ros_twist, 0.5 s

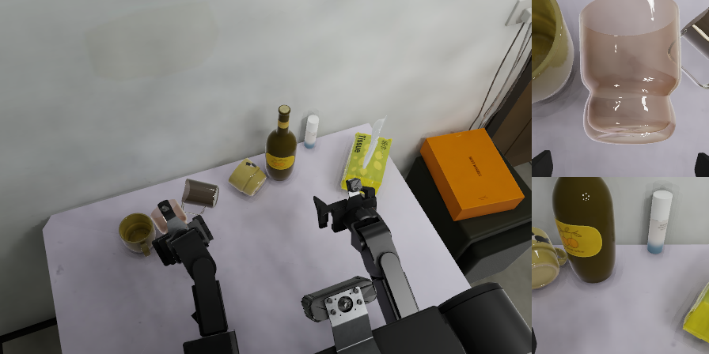R 446 -214 158, 93 4 -36, 3 -100 -2, 99. L 501 168 79, 59 7 -81, 21 -97 8, 82. Camera -65 179 1188, 50 -21 -84, -35 -94 2

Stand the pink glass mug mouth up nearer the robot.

right_twist: {linear: {x: 0.000, y: 0.000, z: 0.000}, angular: {x: 0.00, y: 0.00, z: 0.00}}
right_gripper: {position: 0.099}
left_twist: {linear: {x: 0.045, y: 0.003, z: -0.060}, angular: {x: 0.05, y: 0.05, z: 0.04}}
left_gripper: {position: 0.084}
